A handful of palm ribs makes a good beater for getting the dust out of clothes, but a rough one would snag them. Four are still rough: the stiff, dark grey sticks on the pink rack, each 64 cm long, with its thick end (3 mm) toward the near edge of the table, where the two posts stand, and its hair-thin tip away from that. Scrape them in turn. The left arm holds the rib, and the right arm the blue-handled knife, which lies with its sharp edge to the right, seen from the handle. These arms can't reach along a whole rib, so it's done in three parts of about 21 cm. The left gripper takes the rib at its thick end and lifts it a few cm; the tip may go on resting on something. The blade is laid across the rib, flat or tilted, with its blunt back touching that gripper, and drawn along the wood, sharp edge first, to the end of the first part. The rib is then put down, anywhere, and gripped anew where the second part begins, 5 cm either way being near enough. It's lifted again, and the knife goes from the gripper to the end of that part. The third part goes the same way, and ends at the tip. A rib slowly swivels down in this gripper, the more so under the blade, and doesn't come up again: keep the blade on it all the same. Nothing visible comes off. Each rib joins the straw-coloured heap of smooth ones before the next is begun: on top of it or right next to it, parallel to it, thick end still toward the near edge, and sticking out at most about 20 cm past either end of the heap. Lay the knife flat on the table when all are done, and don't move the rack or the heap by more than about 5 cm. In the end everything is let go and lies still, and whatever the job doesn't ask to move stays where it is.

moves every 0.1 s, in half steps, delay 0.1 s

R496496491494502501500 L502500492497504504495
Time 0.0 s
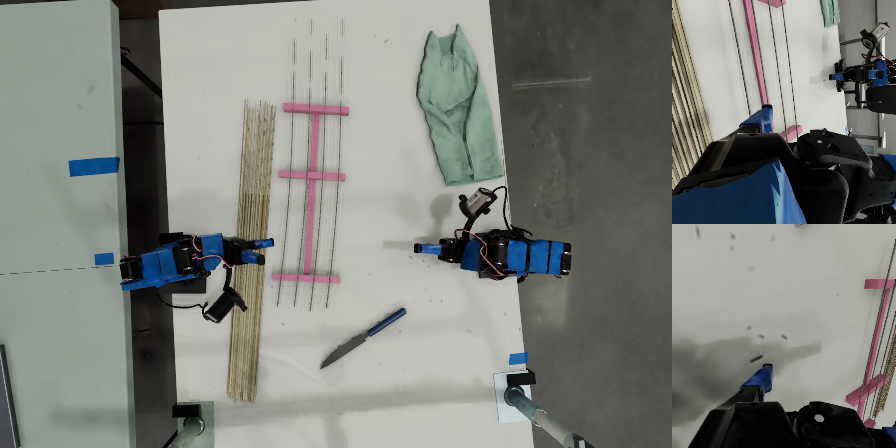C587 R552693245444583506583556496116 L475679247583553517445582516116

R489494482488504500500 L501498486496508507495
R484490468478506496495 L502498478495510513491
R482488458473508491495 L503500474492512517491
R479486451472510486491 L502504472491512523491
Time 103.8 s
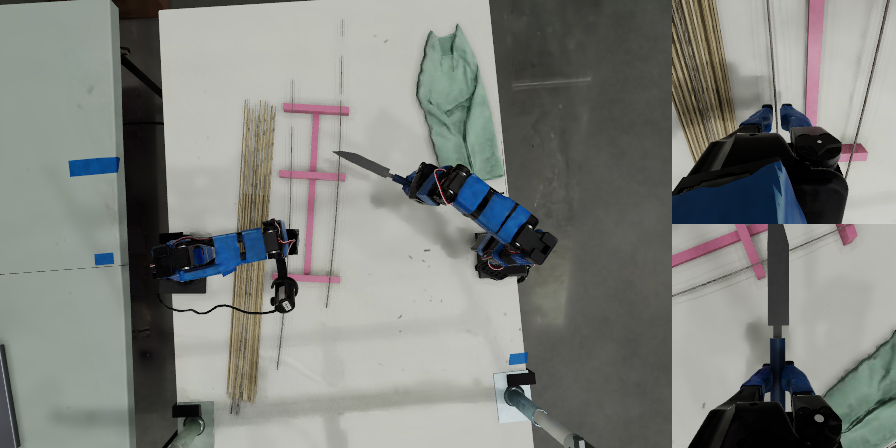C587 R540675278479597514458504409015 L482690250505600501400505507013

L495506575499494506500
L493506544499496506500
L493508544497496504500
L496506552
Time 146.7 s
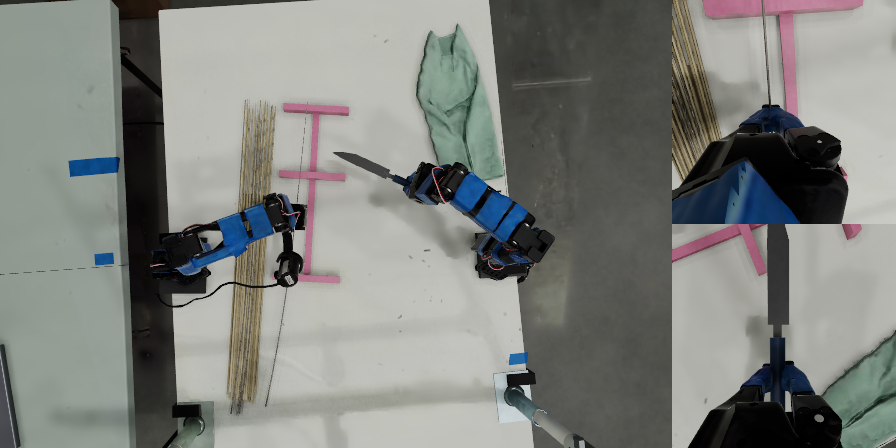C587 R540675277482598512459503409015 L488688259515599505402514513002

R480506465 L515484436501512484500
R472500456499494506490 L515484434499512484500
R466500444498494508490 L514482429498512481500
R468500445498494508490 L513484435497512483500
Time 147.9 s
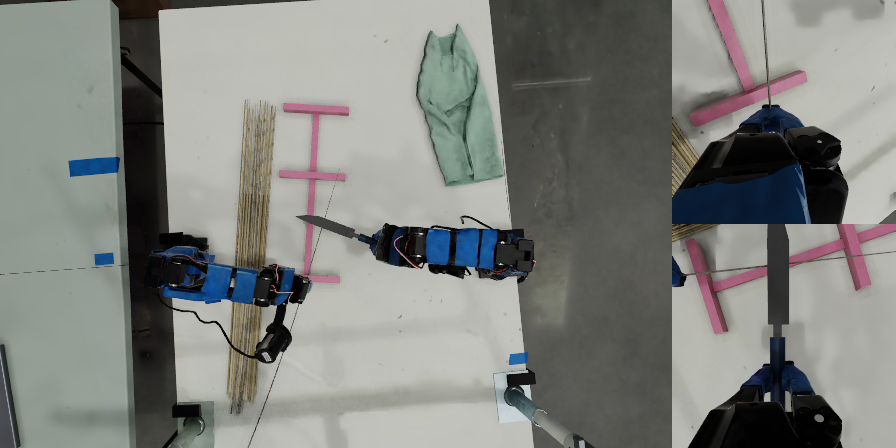C587 R522676246473596501467492406015 L493681226538592493413539530002

R472504439496494501490 L502504498
R473502450496494501490
R478502459498494502490
R483500464
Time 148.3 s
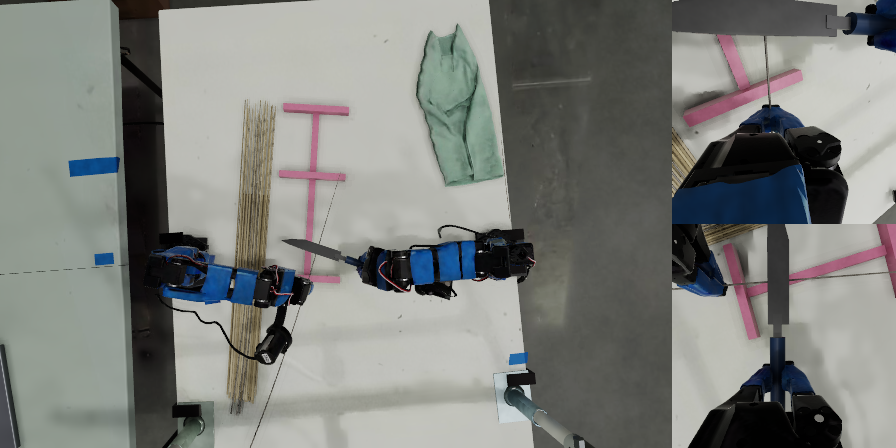C587 R517677237472596498470489405015 L494681226540591493413540529002

R488500469498498502490
R492500480
R497504483
R502506482
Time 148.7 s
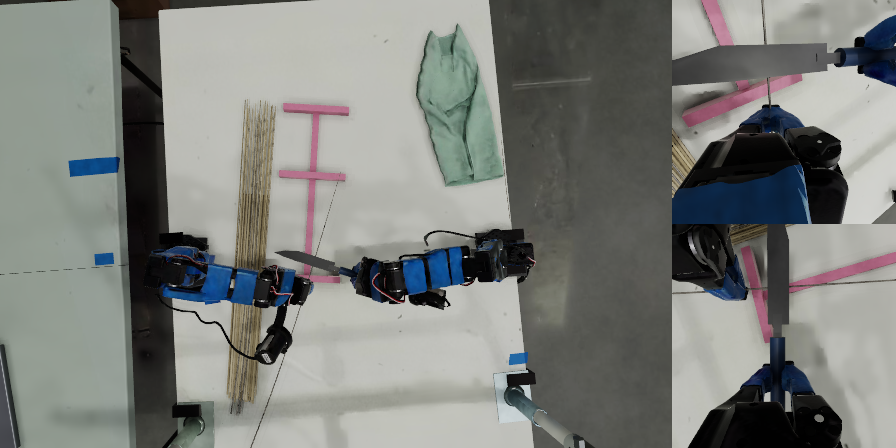C587 R514677233472596496471488405015 L494681226540591493413540529002

R502508480498498500490
R500506480
R500502482
R500502480
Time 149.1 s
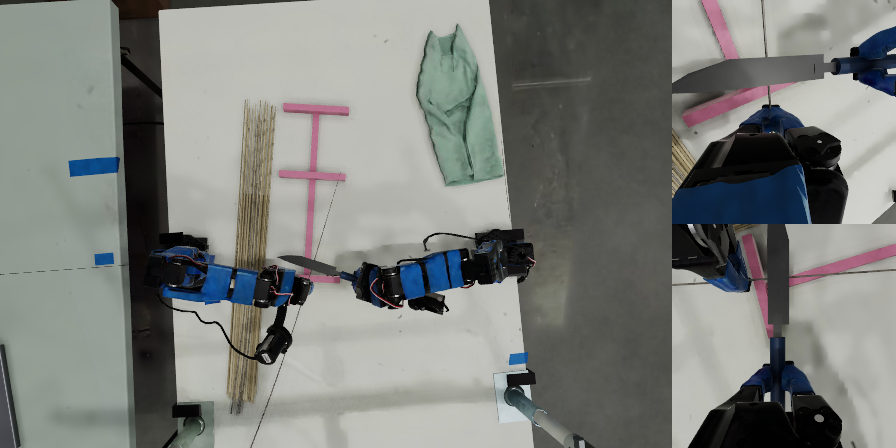C587 R515679230474597496471488405015 L494681225540591493413541529002

R499500484
R498496489
R497494495
R499496496
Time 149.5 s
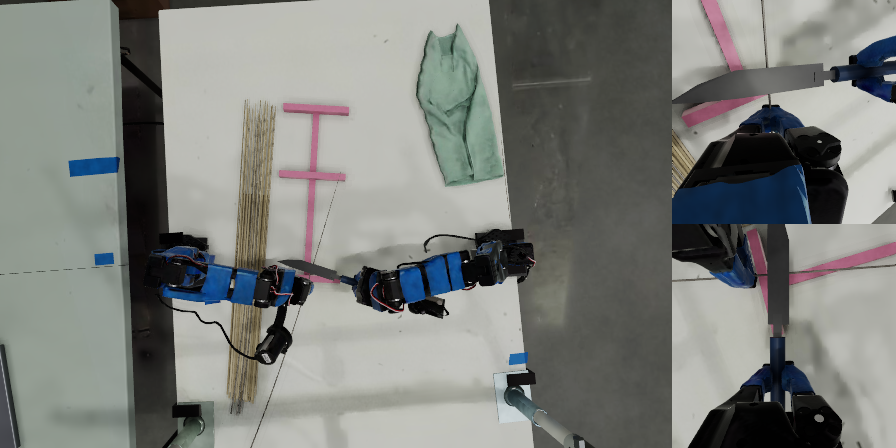C587 R515680228475597495471488405015 L494681225540591493413541529002

R499496496
R499496496
R499496496
hold
hold
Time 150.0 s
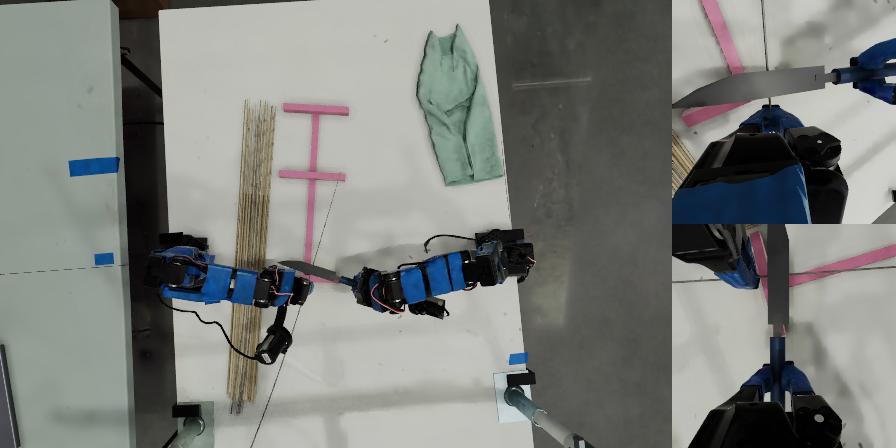C587 R515680228473596495472487405015 L494681225540591493413541529002

hold
hold
hold
R498512489498502500490
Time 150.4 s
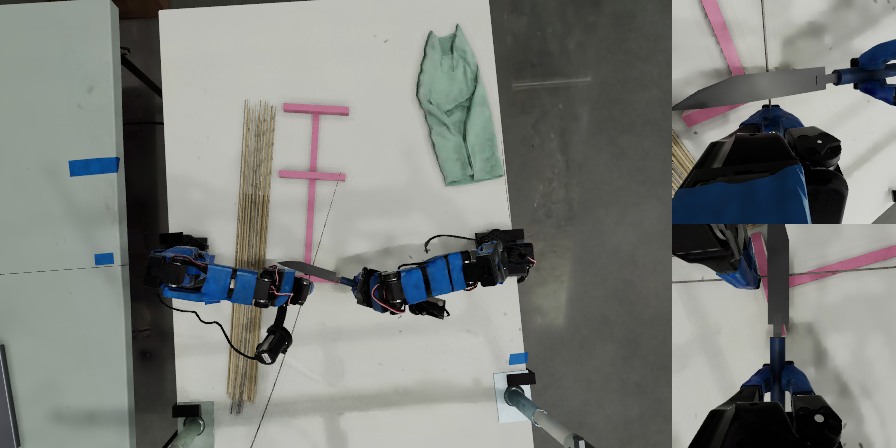C587 R515679228473596495472487405015 L494681225540591493413541529002

R498524479
R504520470498500500490
R508512469496500497490
R509506477
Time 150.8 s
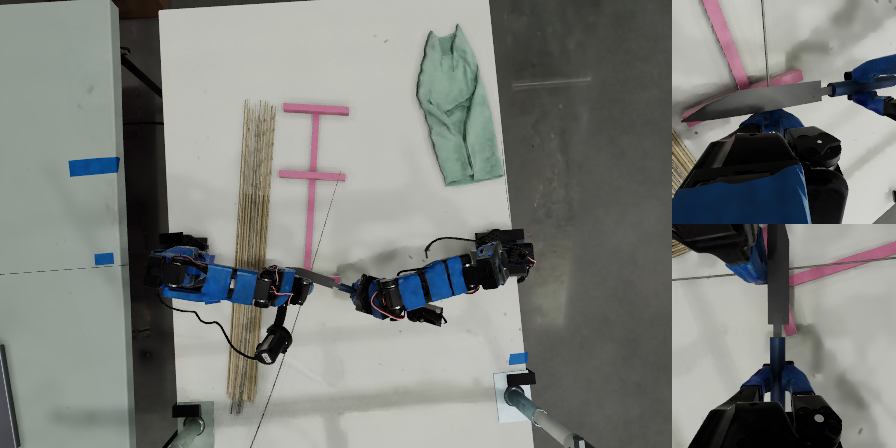C587 R515682223471596492470484406015 L494682225540591493413540530002

R505506487
R512506513
R517504538505498497490
R520502561507504495490
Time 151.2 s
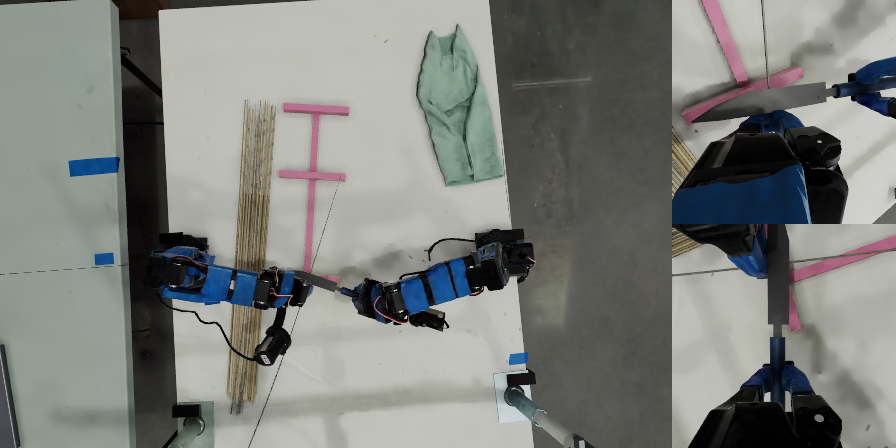C587 R517682223472596492471484406015 L494682225540591493414540530002

R520502571507508495490
R520504573505510495490
R521506569505510495490
R520506571505510497490
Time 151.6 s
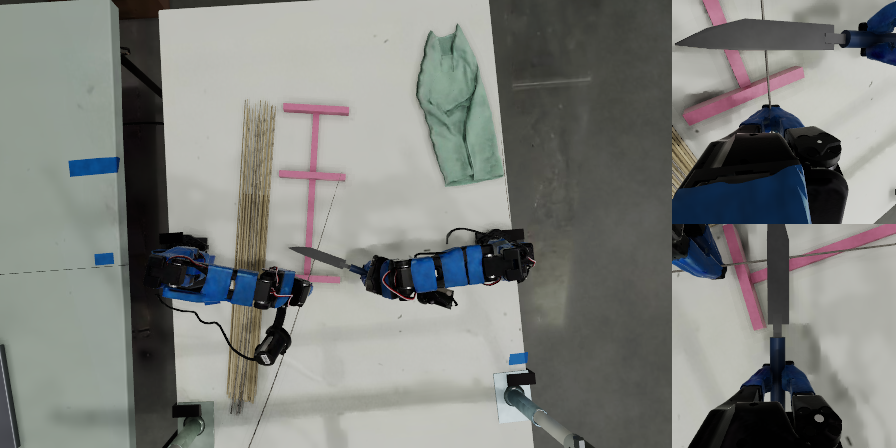C587 R520682235473596497467488407015 L494682225539592493413540530002

R523510570505510495490
R521510569505512495490
R521510569505510497490
R523512570505510495490
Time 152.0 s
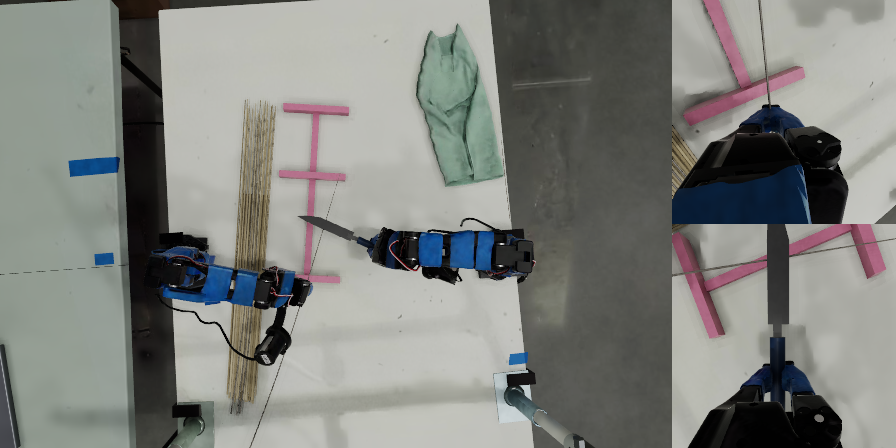C587 R524683249474597502460491409015 L494682225539592493413539530002

R521512569505512495490
R523512568505512497490
R527514567505512497490
R532514564503510495490
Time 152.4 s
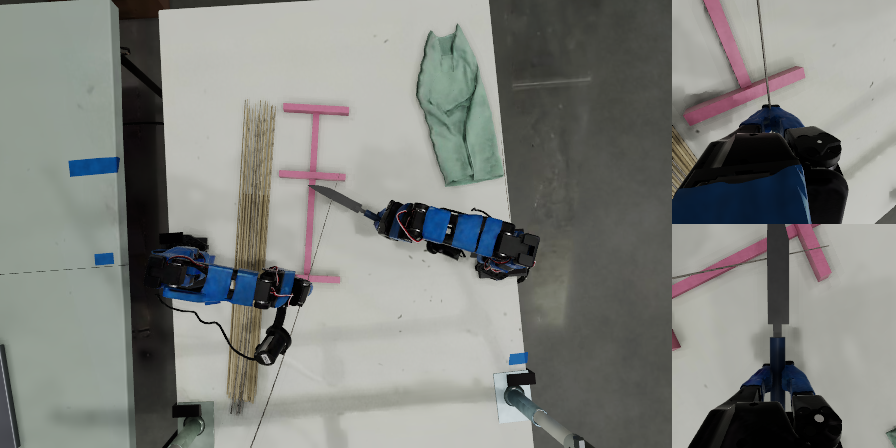C587 R528685262476597507454495411015 L494682225539592493413539530002

R534512564503510495490
R526488552503508496490
R518464540503506496490
R503472495500494498490 L484500519502496502500
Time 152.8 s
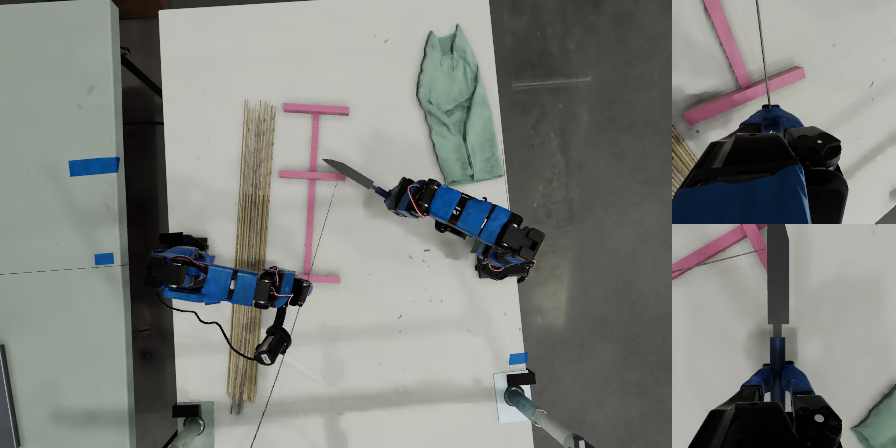C587 R533684274479597511449499414015 L494682225539592493413539530002

R494494460500484500490 L466502536503492505500
R492504441498478498490 L452504547505490507500
R488502438498476498490 L445508548504490509500
R488500447498480500490 L450506543505490507500
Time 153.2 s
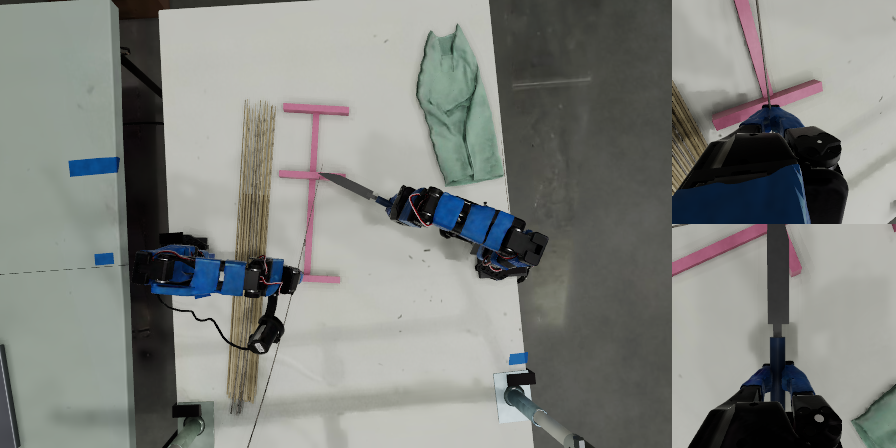C587 R532683265479597508461499408015 L486683233537593497410536524002

R490500447498480498490 L448508545504490509500
R489502443498478498490 L445510548506490509500
R489502443498480498490 L448510547504490509500
R489500445498480498490 L448514547504488509500
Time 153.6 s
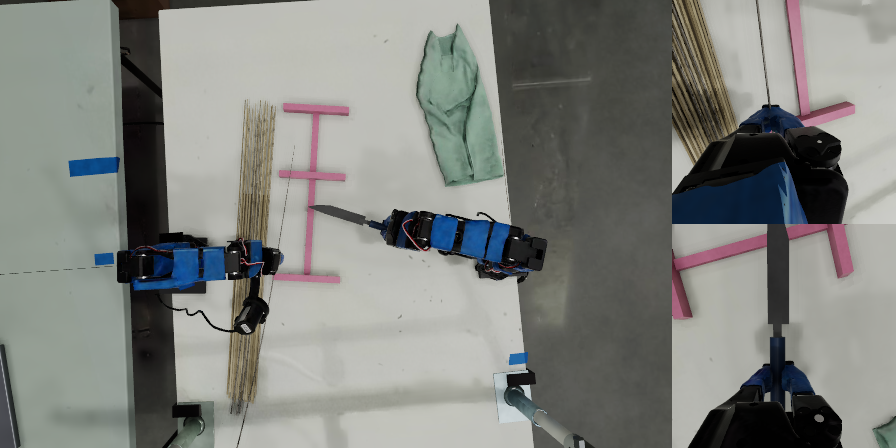C587 R530683255478597504472498404015 L477685241532595502407531519002

R487502442499478496490 L446520546504488511500
R486504446499478496490 L449520541504490511500
R492508441499476494490 L455526540504490509500
R491508435499474494490 L455534542504488509500
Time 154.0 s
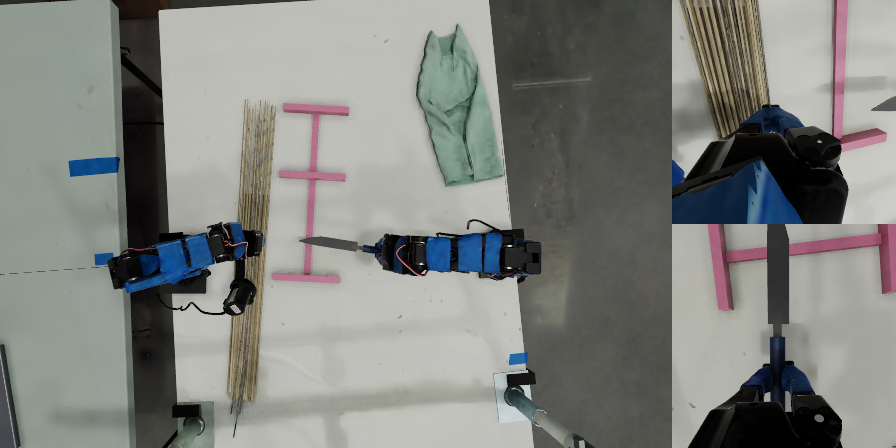C587 R526682243476597500488497401015 L468689250525597508404524512002

R494506450501478496490 L465526530503492507500
R498510451501476496490 L480524516
R500512439502468498490 L490532508502500502500
R502510451502474498490 L491526502
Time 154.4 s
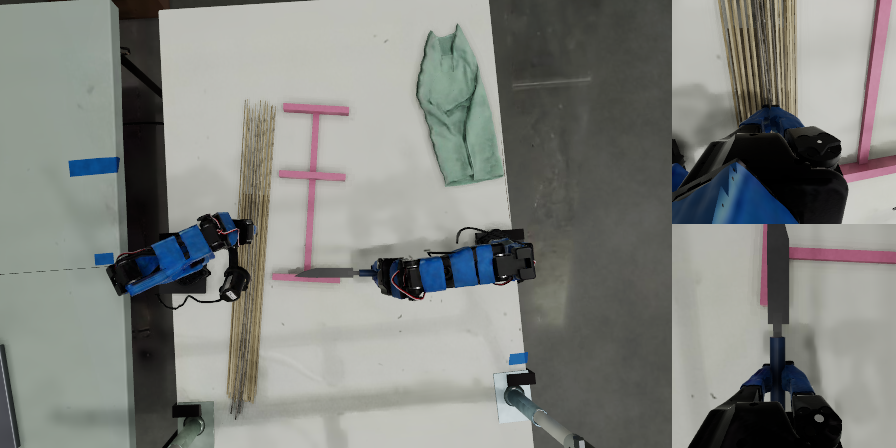C587 R525683232477597496504497400015 L462694256522597511403521508002

R507514455502476498490 L488514498497500505514
R512518441502468498490 L488504498499502504510
R511516457503474496490 L492502498499502504506
R510516459502476498490 L498482502
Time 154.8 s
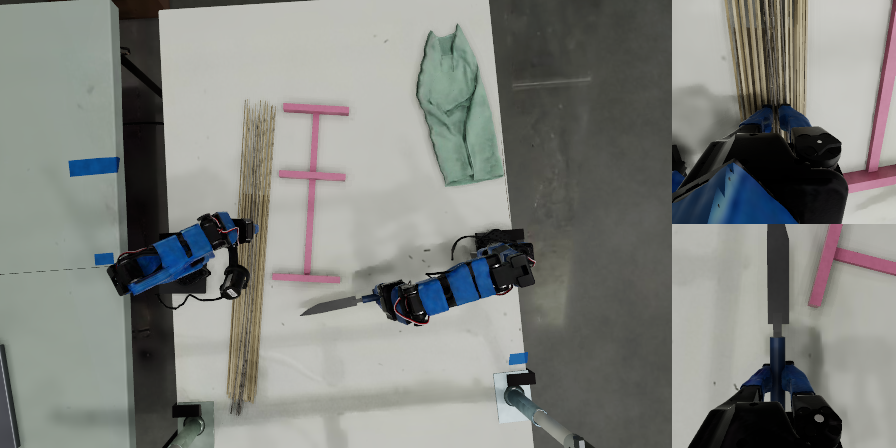C587 R527685219479598492525498403015 L461696256520597511402520507012

R510518443502466502490 L498464500500502500500
R512522431502460500490 L493442503503502496512
R511524435504462501490 L487430502505502497512
R506516462502478500490 L493454503503502496508
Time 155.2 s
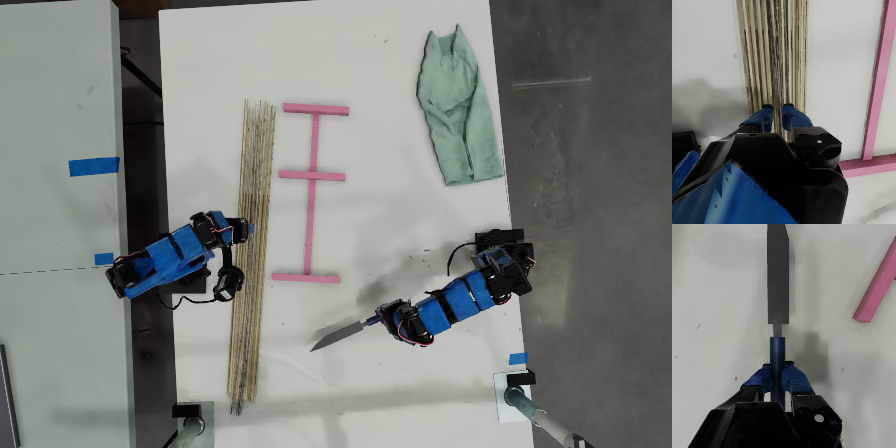C587 R528688209479597489544499410015 L459689256518598510402517507018

R504530480502488498490 L493460503502502498513
R503550484502488498490 L484452501502502502511
R508552489505490495490 L491466502502502498508
R508546500505496495490 L498490502
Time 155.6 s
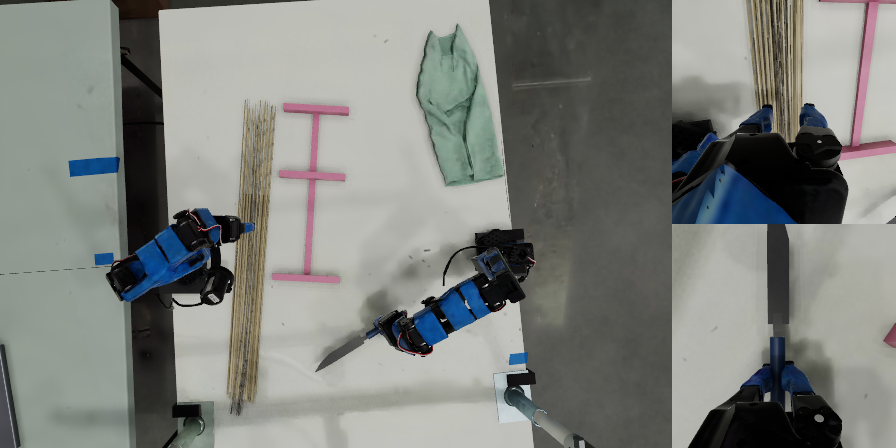C587 R529694204479597487552499415015 L457680256519598512402518507033

R502524498500500498516
R503508495500500498516
R504488499500500498515
R506472501503498496505
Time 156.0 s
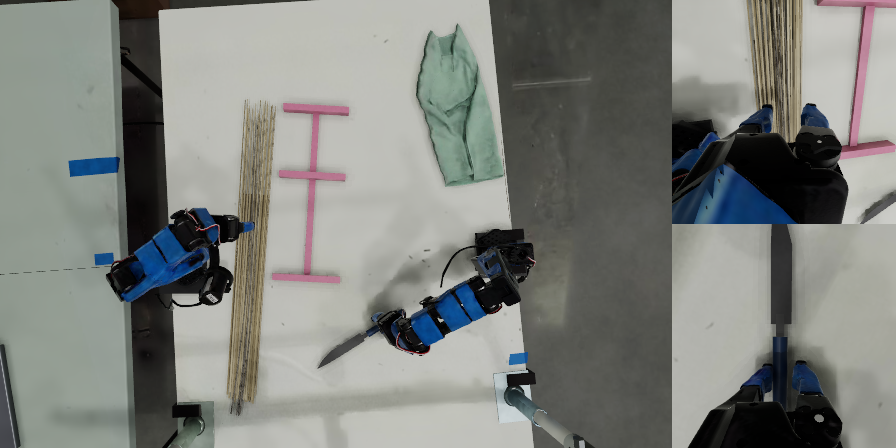C587 R529697203479597486554500416029 L457679256519597512402518507034

R509458506503498496506
R509458506502500498505
R509466506
R507478506
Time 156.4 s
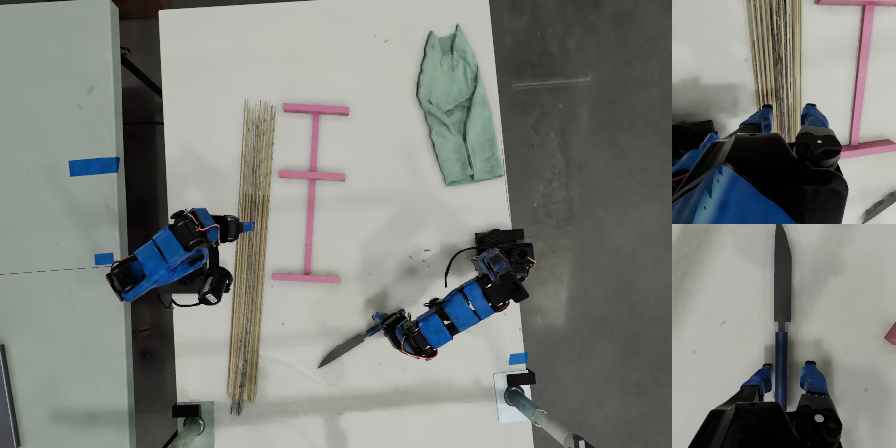C587 R530689204480597486554500416034 L457679256519597512402518508034

R507482506502500498506
R509486506503500496506
R509486506
R507488506
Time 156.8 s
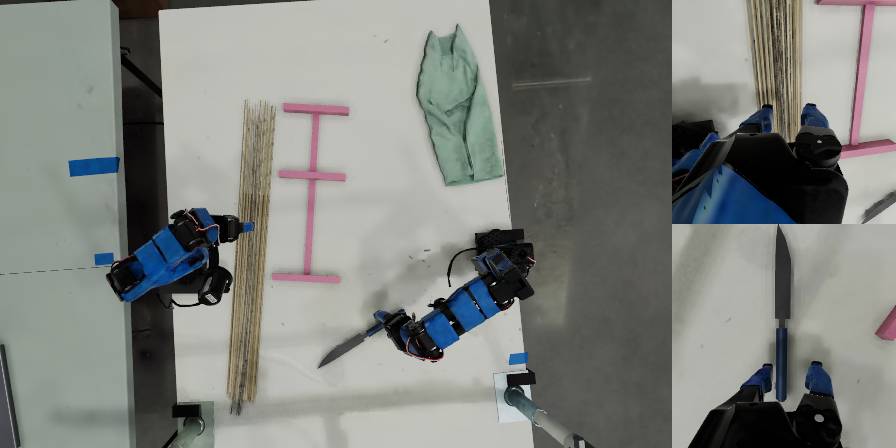C587 R531685204480597486554500416039 L457679256519597512402518508034

R507488506
R507488504
R507490506
R505496503
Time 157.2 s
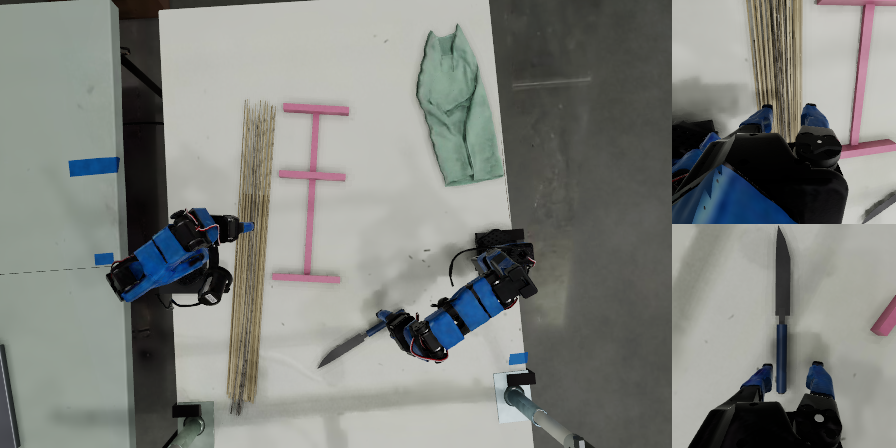C587 R532682205480597487554500416040 L457679256519597512402518508034

hold
R502502502
R502502502
R504504503
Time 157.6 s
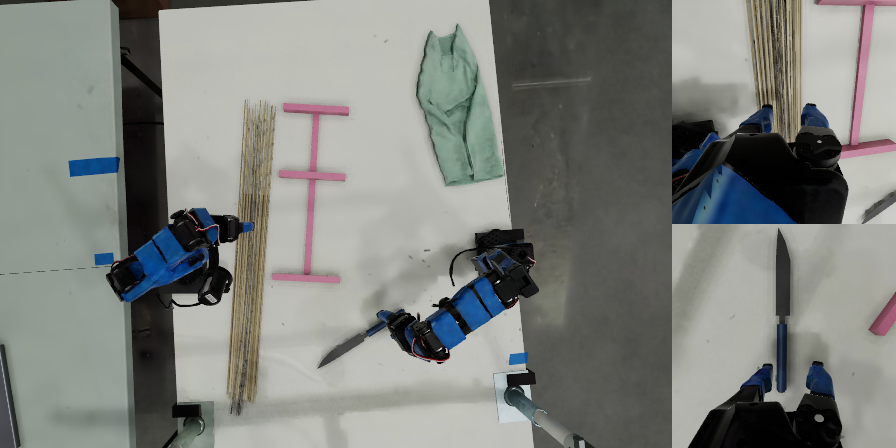C587 R532682205479597486554500416040 L457679256519597512402518508034

R504506503
R502504502
hold
hold
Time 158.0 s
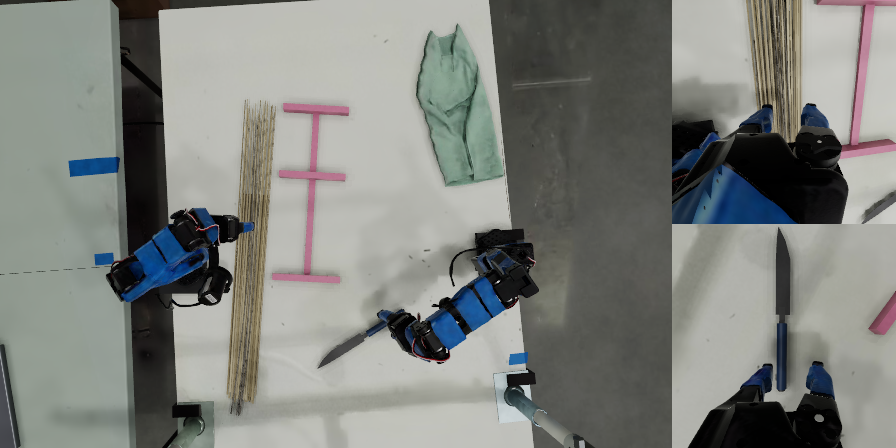C587 R532682205480597487554500416040 L457679256519597512402518508034

hold
hold
hold
hold
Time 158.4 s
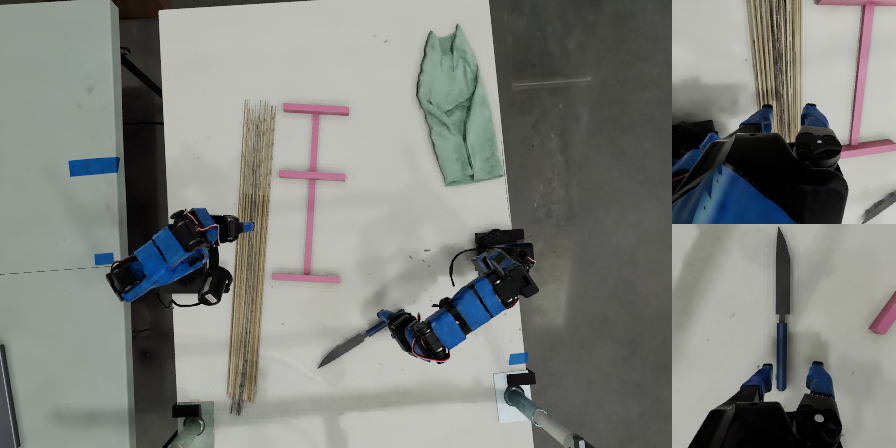C587 R532682205480597487554500416040 L457679256519597512402518508034

hold
hold
hold
hold
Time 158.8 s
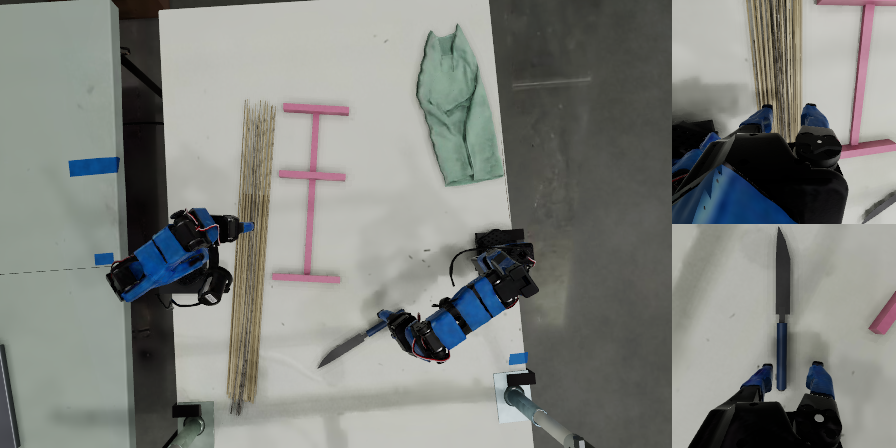C587 R532682205480597487554500416040 L457679256519597512402518508034

done
